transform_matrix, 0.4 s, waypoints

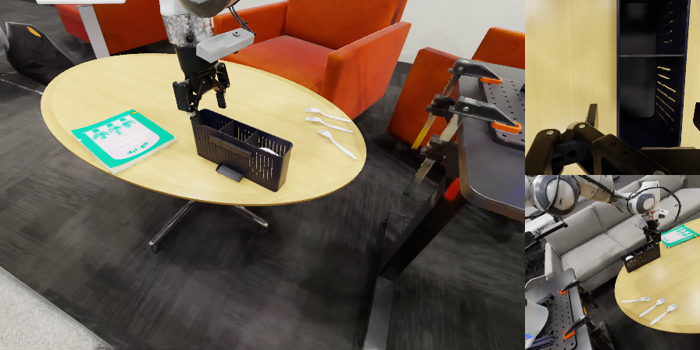R 698 191 117, -15 2 -99, 10 99 0, 88. Camera 358 622 453, 29 -65 -70, -90 -44 3
matrix: -0.983 0.100 -0.153 0.698 0.099 0.995 0.015 0.191 0.154 0.000 -0.988 0.117; gripper: 0.088

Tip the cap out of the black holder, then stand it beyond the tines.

matrix: -0.987 0.092 -0.130 0.701 0.092 0.996 0.007 0.193 0.130 -0.005 -0.992 0.086
